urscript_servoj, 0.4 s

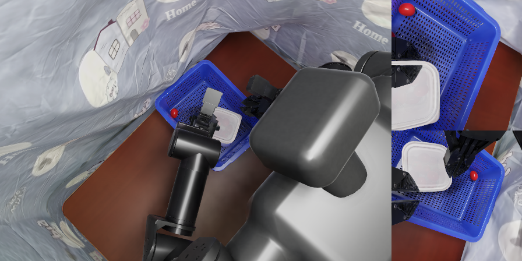R joints 41 -26 9 -143 -18 61 -9, 222 -179 199, 47 15 -87, 35 -94 3, 13. L joints -18 18 -61 -102 6 62 -13, 300 -86 130, 20 -44 -88, -93 -37 -2, 7. Camera 122 172 1273, 15 -16 -98, -73 -68 0
servoj([0.7153, -0.4523, 0.1605, -2.4927, -0.3083, 1.0578, -0.1613]) # right
rq_move(224) # right
servoj([-0.3089, 0.3058, -1.0728, -1.7855, 0.1109, 1.0901, -0.2238]) # left
rq_move(239) # left

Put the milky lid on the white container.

rq_move(226) # right
servoj([-0.3063, 0.3035, -1.0766, -1.7572, 0.1091, 1.0635, -0.2236]) # left
rq_move(255) # left
